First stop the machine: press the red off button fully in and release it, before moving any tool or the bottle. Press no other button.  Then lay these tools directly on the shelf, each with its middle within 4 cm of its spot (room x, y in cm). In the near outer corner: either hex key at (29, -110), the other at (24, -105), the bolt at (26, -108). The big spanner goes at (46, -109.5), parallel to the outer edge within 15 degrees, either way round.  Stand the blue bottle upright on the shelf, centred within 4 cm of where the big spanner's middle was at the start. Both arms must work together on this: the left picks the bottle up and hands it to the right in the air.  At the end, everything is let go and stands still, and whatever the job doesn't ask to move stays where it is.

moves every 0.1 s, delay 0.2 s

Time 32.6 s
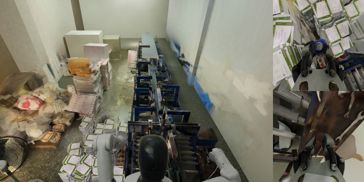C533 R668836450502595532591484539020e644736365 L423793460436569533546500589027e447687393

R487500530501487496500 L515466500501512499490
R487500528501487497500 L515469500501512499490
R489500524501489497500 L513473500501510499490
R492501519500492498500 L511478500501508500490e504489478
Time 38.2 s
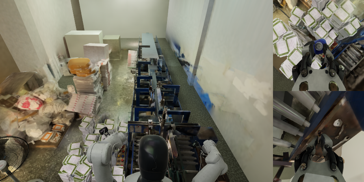C533 R665838463506596529582479553009e635735384 L433768459450570552572500569027e450673367

R514499472500512501492
R515499471501512501492
R515499471501511501492
R515499471501511500492
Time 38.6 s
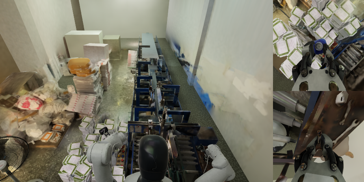C533 R672838451511596527590479538009e640733374 L433768459450570552572500569027e450673367

R515499472501512500492
R515500472501512501492
R516499472501512501492
R516499472501511500492
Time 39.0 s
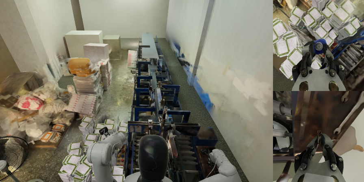C533 R679838439515596525595479522009e645734362 L433768459450570552572500569027e450673367

R515499473501511500492e507511469
R514499473501512501492e505506474
R513499476501511501492
R509498485501507500492
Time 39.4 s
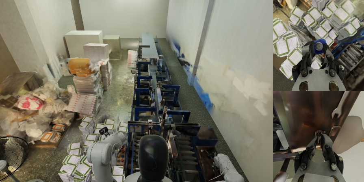C533 R686839426519596522598479506009e647735353 L433768459450570552572500569027e450673367

R508503489501505500492
R506507490501505500492
R507509488500505500492
R505508491500504500492
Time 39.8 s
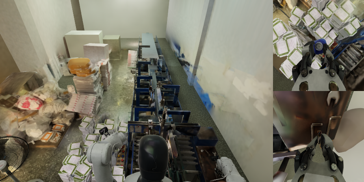C533 R689840420521596521598479497009e647735349 L433768459450570552572500569027e450673367

R503507496
R501507500
R501507501
R501507500
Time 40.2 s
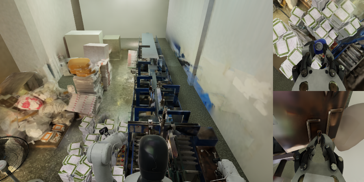C533 R690843418521596520598479494009e648736349 L433768459450570552572500569027e450673367

R501507500
R500508500
R500505500
R499503500
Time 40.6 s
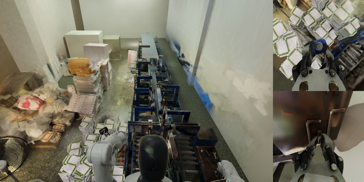C533 R691846418522596520598479494009e648738349 L433768459450570552572500569027e450673367

R499503499
R499503499
R499503499
R499503499
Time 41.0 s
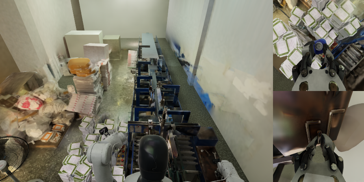C533 R691846418522595520598479493009e648739348 L433768459450570552572500569027e450673367

R499503499
R499503499
R499503499
R499503499
R498503498
R498503498
R499503498
R498503498
R498503498
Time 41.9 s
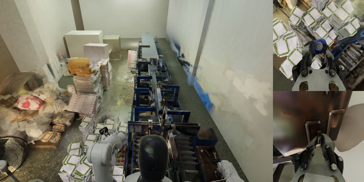C533 R691846418522595520598479493009e648739348 L433768459450570552572500569027e450673366

R499502498500500501514 L506487500500505500490
R499502498500500501509 L513474500500510500490
R498490498500500500506 L517466499501512499490
R497476499 L517467498501512499490e500495467
R496466502501499499540 L518468498501513500490e505496469
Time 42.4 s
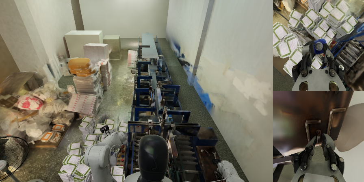C533 R690846417521596520598480493017e648736349 L437760459457570557580501560027e448672360

R493464503501499500540 L518468499501513501490
R486466505505496502540 L520471499500512500490
R483467506508494503540 L524471500501513499490
R480470506509493504540 L526472500501514499490
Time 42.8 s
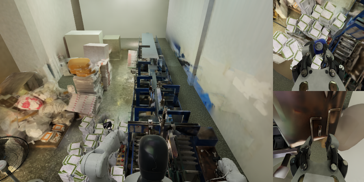C533 R686833418519595523598482495059e645725348 L445749459468570563590501544027e447671349

R479471507509493504531 L527474500501514499490
R478472508509493503515 L529477500501515499490
R477472508509494503505 L531478500501515499490
R476473508509493504500 L532481500501515499490
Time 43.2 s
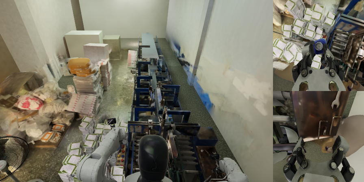C533 R677823421511593536599487503103e641715343 L456739459482570569597501525027e445672343

R477473508509493504500 L533482500501515499490
R478472507509494504500 L534486500500515499490
R478472507510493504500 L535487500501515499490
R478472508510493504500 L535490500501514499490
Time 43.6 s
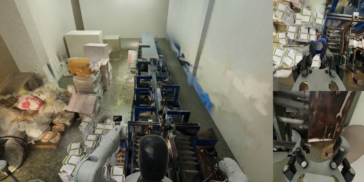C533 R667813424501588548599493512104e637709337 L469733458497570571600500503027e443672342

R478472508509494503500 L535492500500513500490e504499505
R477472508509494503500 L536492501500513500490e505498507
R477472507509493504500 L535492501500513500490
R477473507509493504500 L535494501500513499490
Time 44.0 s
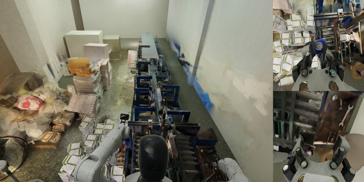C533 R657802427491581558598497521104e634706331 L483729459511570571599500484027e443672343

R477473508510493503500 L536495501500513499490
R476474508510493504500 L536495501500514500490
R476474508509493504500 L536495502500514500490
R476475508509493503500 L536496503500512499490
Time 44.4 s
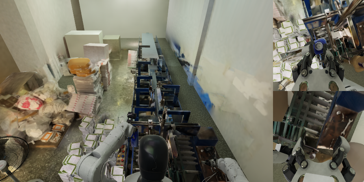C533 R647792429479572566595499531104e632705326 L497727459525570567594500465027e444671348

R474475509510493504500 L536496502500511499490
R473475509510493504500 L536497502500512500490
R474476509509493504500 L536497503500512500490
R473477509509493504500 L536498504499511500490
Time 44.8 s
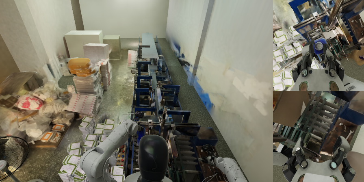C533 R636783433468562572592500540104e631706322 L512725460536570562586501449027e447671355

R472477509509493504500e503511490 L536498503499511499490
R471478509508494504500e503509491 L536499504500511499490
R471477510507495503500 L536500504500511499490
R470478510506495503500 L536500504500512499490
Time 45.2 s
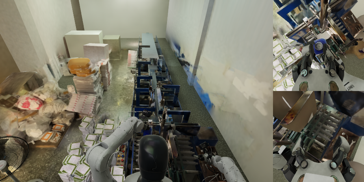C533 R625775436458552575588501548104e632708319 L526725461546570555577500436027e452672363

R470479510506495504500 L536499504500512499490
R470480510506495504500 L536499505500511500490e520507520
R469481510506495504500 L536500504499511500490e521508520
R468481510506496504500 L536500504499511499490
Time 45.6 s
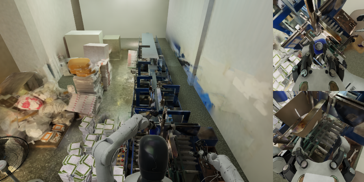C533 R613768439451544575584501554104e633710319 L540725463554570547565501424027e458674371

R468482510506496503500 L535499505500511499490
R468482510506495503500 L534499505500511499490
R468483510506495504500 L533499504500510499490
R468484510506495504500 L520499503500505499490
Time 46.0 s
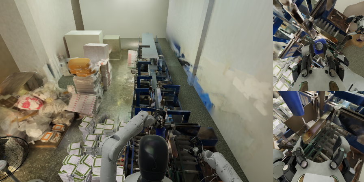C533 R601761443445536575581501559104e635713321 L554725464561570537551501414027e465678379

R467485509505495504500 L507498501
R467485510505495504500 L500498501
R468486509505495503500e513518514 L500498501
R480492505503496502500 L500498501
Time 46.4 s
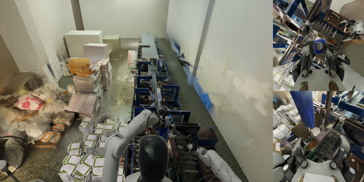C533 R588755447439527574577501564104e639717324 L559726465563570534547501412027e469681383

R483491504504497502500 L500498500
R483490506504498502500
R480491506503497502500
R487494504502498501500
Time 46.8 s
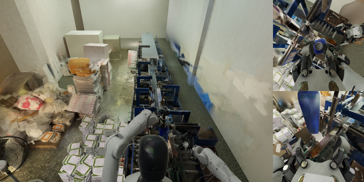C533 R580752450435521573574500567104e642722328 L559726465563570534547501412027e469681383

R490495503502498501500
R491495503
R492495503502498501500
R493495502
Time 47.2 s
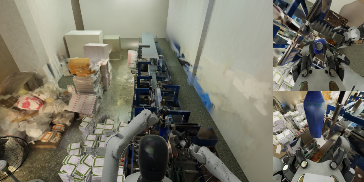C533 R575750451433519571573499569104e644726332 L559725465563570534547500412027e469681383

R495497502
R495497502501500501500
R495497501
R495497501501499501500
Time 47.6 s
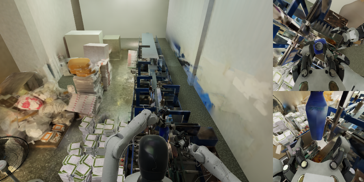C533 R573749452432517571572499569104e645728334 L559725465563570534547500412027e469681383

R495497501
R498498501
R500498501
hold
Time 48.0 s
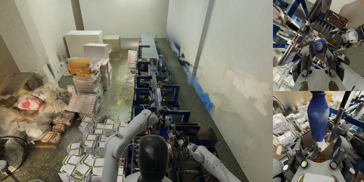C533 R571749452431516571571500570104e646730335 L559725465563570534547500412027e469681383

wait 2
R493501505500500501500
R485503510498500501500
R479504514
R480502516
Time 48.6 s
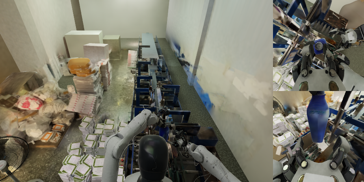C533 R569750454431517571572501570104e647737339 L559725465563570534547500412027e469681383

R486500511500499503500
R489497509501499504500
R490498510
R489499510
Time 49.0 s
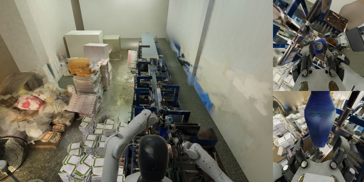C533 R563751459431517570571502570104e647759350 L559725465563570534547500412027e469681383

R491498508
R495498506
R496499505
R496500505
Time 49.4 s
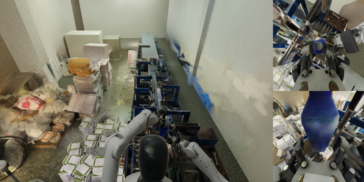C533 R559752462430516570571502571104e645767356 L559725465563570534547500412027e469681383

R495500505
R495500505
R495500505
R498499503500500500460
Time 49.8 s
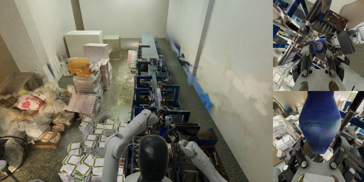C533 R557752464430516570571502570104e643770359 L559725465563570534547500412027e469681383

R500499501500500500460
R500499501500500500460
R500499500500500500460
R500499500500500500460
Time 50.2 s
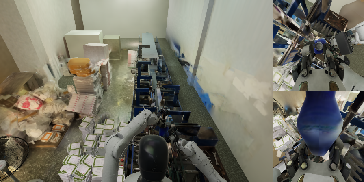C533 R557752465430516570571502571071e643771360 L559725465563570534547500412027e469681383

R500499500500500500460
R500499500500500500460
hold
hold
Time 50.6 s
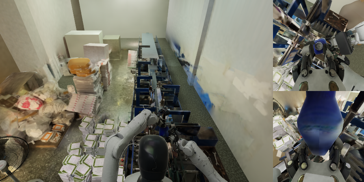C533 R557752465430516570571502571071e643771361 L559725465563570534547500412027e469681383

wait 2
L500500500499501500540
L500500500499501500540
L500501500500500500534
L499504500500500501514
L499503500
hold
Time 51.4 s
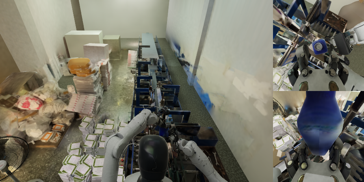C533 R557752465430517570571502571071e643771361 L560725465564569534547500412065e469681383

hold
hold
R509499492500501500490 L492493497
R518498484500502500490 L485485493
R526500481500503499490 L480476491
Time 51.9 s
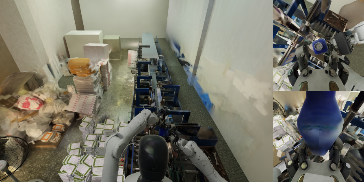C533 R558751464430516570571503570071e644765357 L559725464563570533546500411066e467680382

R529503481500503498490 L479474489
R532506484499504497490 L479475488
R536510485497504496490e486421462 L480476488
R540507490498505497490 L489485492
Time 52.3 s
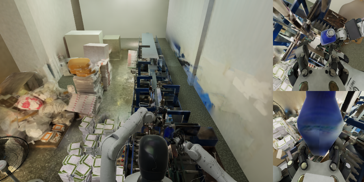C533 R568749457432513572573502568071e648741342 L550716461563570534547500412066e462678378

R538501493500504499490 L497493497
R539501494500504499490
R539501495500504499490
R539501495500504499490
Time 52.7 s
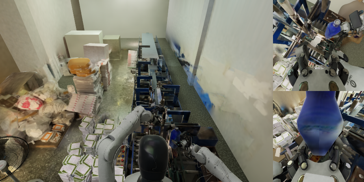C533 R582751453436516575576502565071e643722331 L547712459563570534547501412066e459676376

R539501494500504499490
R539502494500504499490
R539502495500504500490
R539504496500504500490
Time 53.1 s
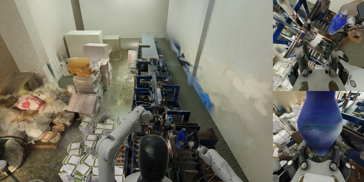C533 R597751450439516578579500562071e640718325 L547712459563570534547500412066e459676376

R538506496500504499490
R538509496500504499490
R537510497500504500490
R537513498499505500490
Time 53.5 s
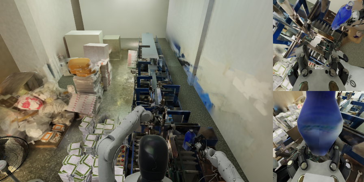C533 R611753449442516580581500558071e639717323 L547712459563570534547500412066e459676376

R536515498499505500490
R534517498500505500490
R533518499500506501490
R532521500500506501490
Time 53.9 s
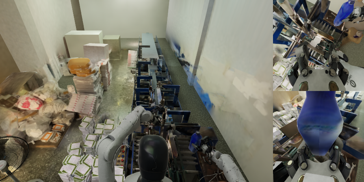C533 R625758448448516584585499553071e640719323 L547712459563570534547500412066e459676376

R531522500500505501490
R530524501499505501490
R529525501499505500490
R528526501499505500490
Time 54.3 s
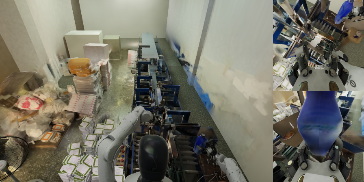C533 R637766448454516587588500547071e642723324 L547712459563570534547500412066e459676376

R528527501499505501490
R528527502500505501490
R528528502499505500490
R528527501499505500490
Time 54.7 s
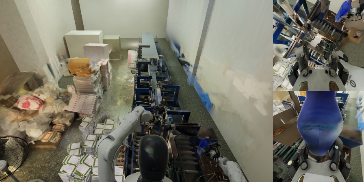C533 R648775449459515590591501541071e644728328 L547712459563570534547500412066e459676376

R529526501499505500490
R529527501499506501490
R528527501499505501490
R527528500499505500490
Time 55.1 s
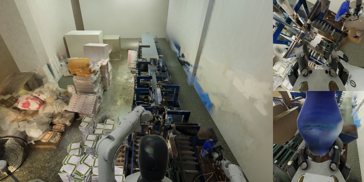C533 R659784450466515593594501534071e646734332 L547712459563570534547500412066e459676376

R528527500499505500490
R527528500499505500490
R527528501500505500490
R524530501499505501490
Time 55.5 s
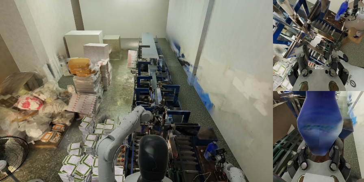C533 R670794451472515595596501528071e648741337 L547712459563570534547500412066e459676376

R522532500499505501490
R518534499499504500490
R515534499
R508524499
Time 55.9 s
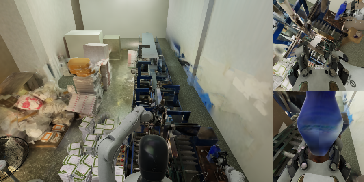C533 R678805452478515596598502522071e649749342 L547712459563570534547500412066e459676376

R506519499
R504519499
R503521499
R502517499
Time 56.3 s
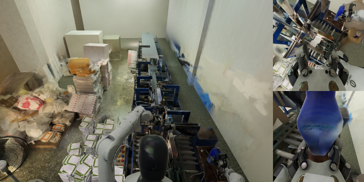C533 R681814452479515597598502521071e648756346 L547712459563570534547500412066e459676376

R502511498
R501510498
R501510498
R501509498
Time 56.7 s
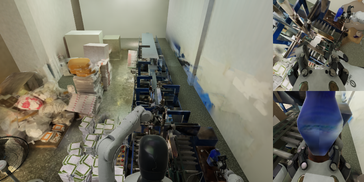C533 R681818452479515597598502521071e647760348 L547712459563570534547500412066e459676376

R501508499
R500508499
R500508498
R500508498
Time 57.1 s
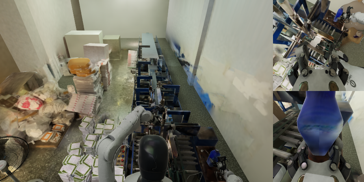C533 R681821452479515597598502521071e647762349 L547712459563570534547500412066e459676376

R501506498
R500503499
R500502498
R500502498
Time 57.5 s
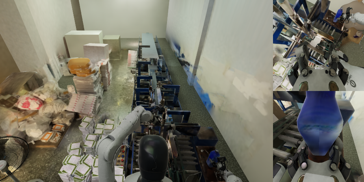C533 R681822452479515597598502521071e647764350 L547712459563570534547500412066e459676376

R501502498
R501502498
R501502499
hold
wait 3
